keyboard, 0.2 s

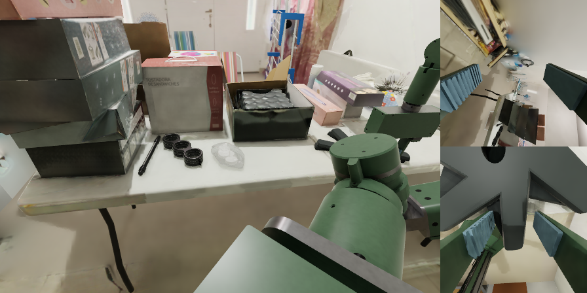R 462 365 474, 0 100 0, 100 0 6, 54. L -500 138 -265, -74 35 58, -28 -94 20, 86. Base. Head -51 34. Camera 402, 0 56 83, 100 1 0

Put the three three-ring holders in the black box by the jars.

-
